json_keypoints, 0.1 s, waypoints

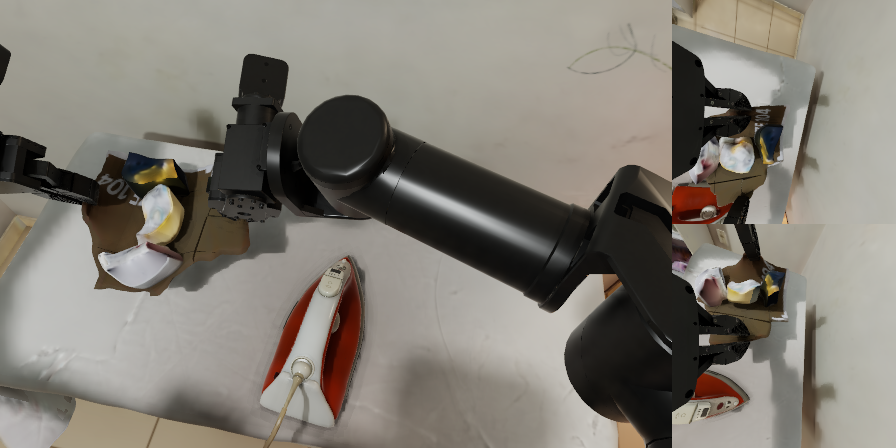R 491 171 144, 29 29 -91, 19 -95 -24, 11. L 470 395 143, 37 -18 -91, 9 -97 23, 10. Camera 159 -32 711, 51 11 -85, 21 -98 0
{"right": {"points": [456.6, 136.2, 254.1, 488.1, 185.2, 148.0, 493.8, 156.0, 140.7]}, "left": {"points": [426.4, 416.7, 252.8, 471.7, 380.4, 146.8, 469.1, 409.2, 140.0]}}

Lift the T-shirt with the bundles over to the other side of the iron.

{"right": {"points": [449.3, 146.5, 196.0, 482.5, 190.3, 88.9, 486.8, 171.3, 84.3]}, "left": {"points": [417.3, 427.5, 196.8, 466.9, 398.2, 91.1, 464.9, 417.6, 86.6]}}
